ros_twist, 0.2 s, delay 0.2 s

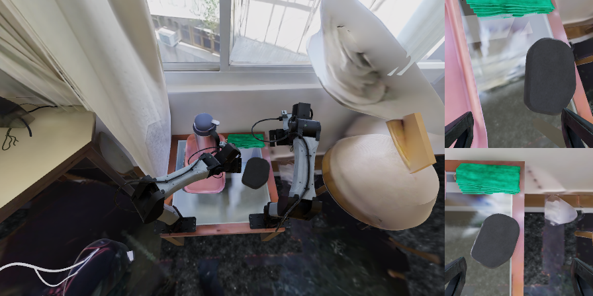R 275 -274 300, 46 -1 -89, 0 -100 1, 98. L 240 -56 156, 44 -37 -82, -26 -92 28, 81. Camera -194 12 984, 54 -3 -84, -5 -100 0

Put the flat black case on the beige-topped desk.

right_twist: {linear: {x: 0.000, y: 0.000, z: 0.000}, angular: {x: 0.00, y: 0.00, z: 0.00}}
right_gripper: {position: 0.098}
left_twist: {linear: {x: 0.048, y: -0.053, z: -0.137}, angular: {x: -0.50, y: 0.57, z: 0.19}}
left_gripper: {position: 0.080}
